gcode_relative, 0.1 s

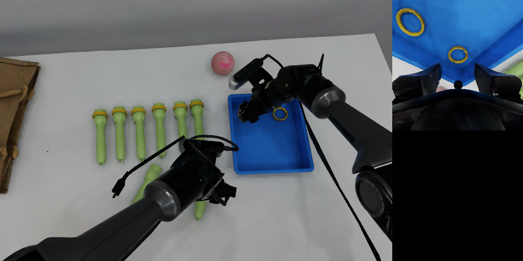R 505 -157 65, 26 18 -95, -59 81 0, 53. L 300 -7 82, 9 -4 -99, 27 96 -1, 41. Camera 166 18 747, 38 -4 -92, -8 -100 0

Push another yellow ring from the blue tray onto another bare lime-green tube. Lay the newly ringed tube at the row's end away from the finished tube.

T1 G91 G1 X0.0 Y0.0 Z0.0 A0.0 B0.0 C0.0 S52.3
T2 G91 G1 X-0.6 Y-1.3 Z-2.9 A0.0 B0.0 C0.0 S42.0
